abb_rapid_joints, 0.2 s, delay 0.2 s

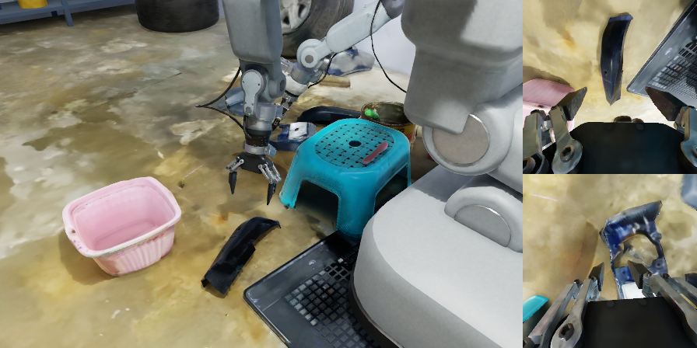R joints 2 70 -78 51 89 -30 2, 621 -101 102, 32 21 -92, 54 -84 0, 44. L joints -37 -80 138 -97 -102 32 1, 314 273 152, -15 28 -95, -94 -35 4, 101. Camera -265 746 778, 61 -54 -59, -66 -75 0
T_ROB_R: MoveAbsJ [1.6,69.7,-77.6,51.1,89.1,-30.5,2.0], vmax, fine, tool0;
T_ROB_R: g_MoveTo 43.8;
T_ROB_L: MoveAbsJ [-36.7,-79.7,138.5,-97.4,-102.3,32.0,0.7], vmax, fine, tool0;
T_ROB_L: g_MoveTo 101.1;

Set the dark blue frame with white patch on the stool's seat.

T_ROB_R: MoveAbsJ [-2.5,76.0,-79.0,39.4,87.2,-27.6,-3.0], vmax, fine, tool0;
T_ROB_R: g_MoveTo 43.5;
T_ROB_L: g_MoveTo 101.3;
